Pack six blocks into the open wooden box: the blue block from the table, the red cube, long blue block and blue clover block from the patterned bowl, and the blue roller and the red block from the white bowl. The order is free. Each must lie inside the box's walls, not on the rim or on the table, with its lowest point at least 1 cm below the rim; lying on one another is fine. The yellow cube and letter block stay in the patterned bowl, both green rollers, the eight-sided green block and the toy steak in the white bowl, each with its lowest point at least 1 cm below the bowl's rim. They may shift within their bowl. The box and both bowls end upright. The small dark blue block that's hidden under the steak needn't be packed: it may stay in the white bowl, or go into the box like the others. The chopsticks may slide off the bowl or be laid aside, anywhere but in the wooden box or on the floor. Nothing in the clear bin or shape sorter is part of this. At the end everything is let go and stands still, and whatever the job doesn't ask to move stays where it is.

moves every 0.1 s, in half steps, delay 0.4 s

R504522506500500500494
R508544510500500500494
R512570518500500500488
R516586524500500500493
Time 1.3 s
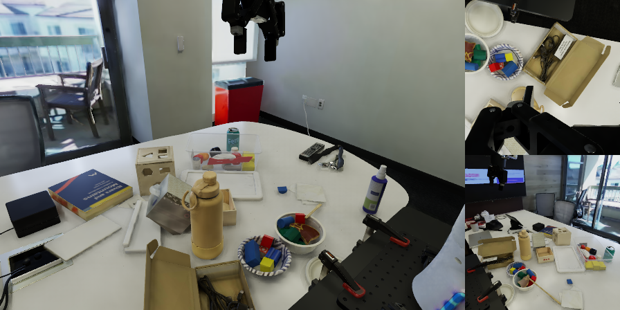C527 R512521374502596472436480426088e607449325

R521594530500500500487
R523596532502502500493
R525594534504510498486
R525594534506516498492
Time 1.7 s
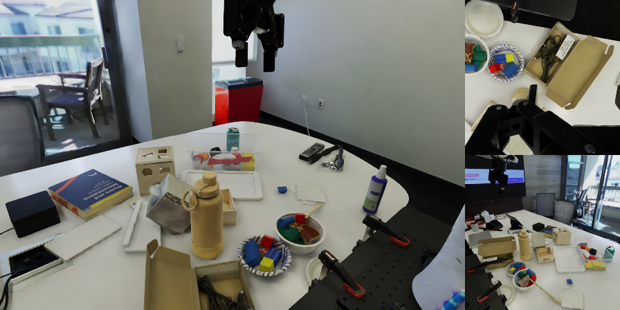C527 R512528375502596471435480427075e607449325

R527592533510528494493
R527592533512538492500
R527592531514546490490
R527592531514550490490
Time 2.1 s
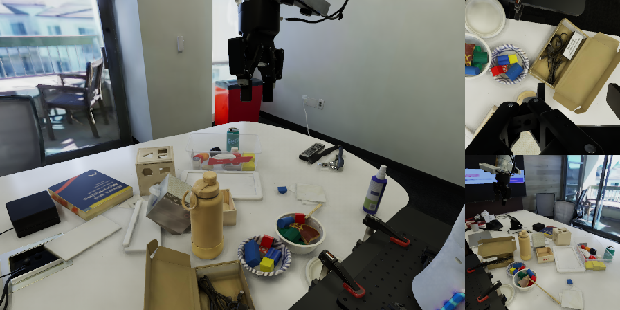C527 R515543378502596471432480429059e605449327

R527592531514552490492
R525594530514554490500
R525594530514554490500
R525594530512554490500
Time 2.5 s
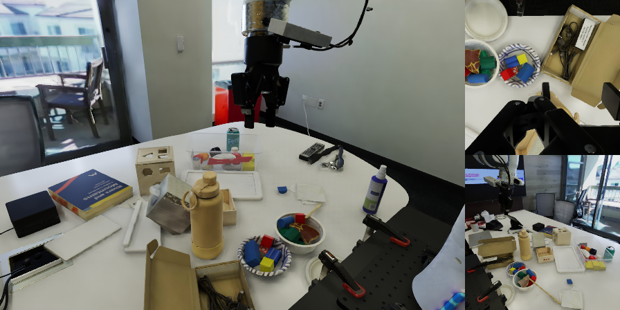C527 R517557382499597475419485444049e604449328

R525594530512554490500
R525594532512554492500
R523596530512554492500
R523596530510554494500
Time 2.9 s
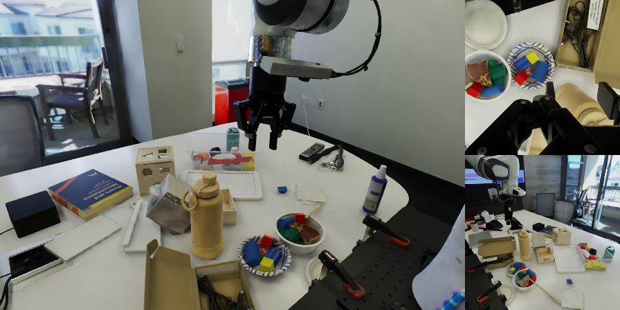C527 R520571386497598480406491467050e601449331

R521596528510554494500
R521596530510554494500
R519596528510554496500
R519596528508554496500
